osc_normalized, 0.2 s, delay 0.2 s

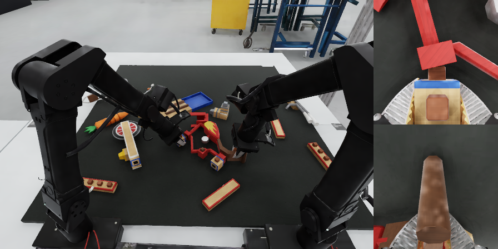R 258 -141 53, 7 20 -98, -100 -3 -8, 14. L 336 52 29, 29 -47 -84, -83 -56 2, 31. Camera -195 -3 566, 75 4 -66, 4 -100 -1

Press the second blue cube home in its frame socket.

[0.004, -0.001, -0.006, -0.003, -0.001, 0.017, 1.00, -0.004, -0.009, 0.004, -0.016, -0.016, 0.109, 1.00]
